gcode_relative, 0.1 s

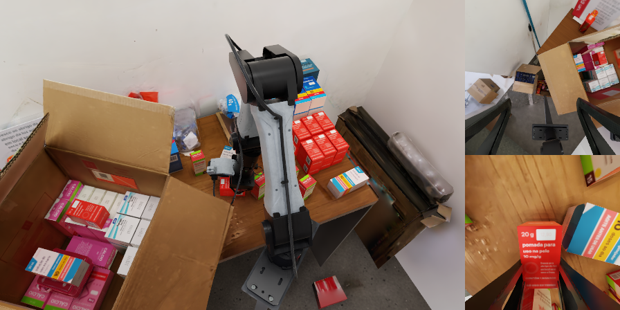R 219 -399 33, 15 10 -98, 53 -85 0, 42. L 268 277 491, 45 1 -89, 3 -100 0, 98. Camera -21 -11 831, 32 -49 -81, -84 -54 -1

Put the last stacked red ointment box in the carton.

T1 G91 G1 X-0.9 Y1.3 Z20.8 A0.0 B0.0 C0.0 S37.1
T2 G91 G1 X0.0 Y0.0 Z0.0 A0.0 B0.0 C0.0 S98.2
